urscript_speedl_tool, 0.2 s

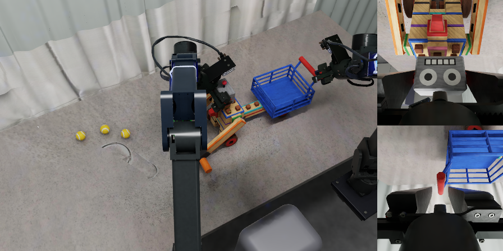R 408 844 823, -30 71 64, -91 -1 -42, 30. L 97 844 737, 62 72 30, -43 -1 91, 76. Camera 1037, 0 81 59, 100 1 0

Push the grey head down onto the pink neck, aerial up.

speedl(in_tool([0.000, 0.000, 0.000, 0.00, 0.00, 0.00]), a=5) # right
rq_move(163) # right
speedl(in_tool([0.002, -0.001, 0.001, 0.00, 0.00, 0.00]), a=5) # left
rq_move(148) # left
